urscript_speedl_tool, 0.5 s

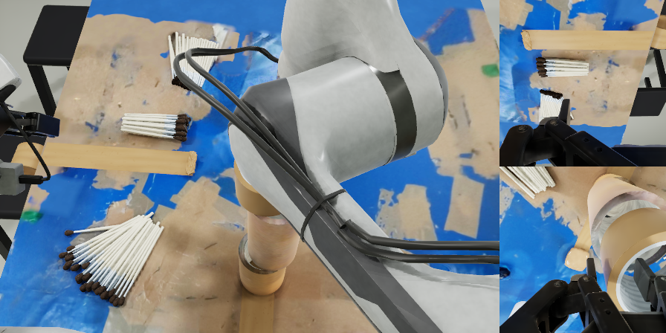R 67 570 345, -2 100 8, -95 0 -31, 39. L -359 603 428, 2 89 46, -100 -1 6, 88. Camera 993, 0 86 51, 100 0 0

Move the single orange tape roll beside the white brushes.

speedl(in_tool([0.000, 0.000, 0.000, 0.00, 0.01, 0.00]), a=5) # right
rq_move(255) # right
speedl(in_tool([0.000, 0.000, 0.000, 0.00, 0.00, 0.00]), a=5) # left
rq_move(0) # left
